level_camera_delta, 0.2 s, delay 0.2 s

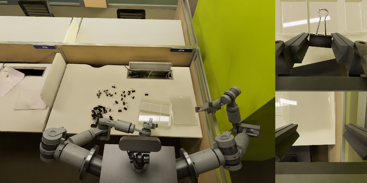R 506 1165 562, -2 97 24, 100 4 -7, 74. L 123 1329 522, 15 90 40, 97 -7 -22, 39. Camera 1437, 1 84 54, 100 -1 0

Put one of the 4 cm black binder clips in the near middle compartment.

R500500500500500500500 L524496499505499499490
